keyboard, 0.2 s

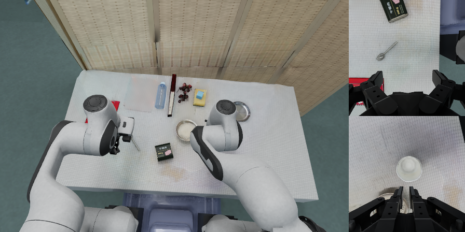R 193 968 321, 1 100 -3, -40 -2 -92, 12. L -221 868 276, 0 100 -3, -10 -3 -99, 85. Camera 1162, 2 91 42, 100 -2 0

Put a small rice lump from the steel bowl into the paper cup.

R> a15 f18 w16 e4
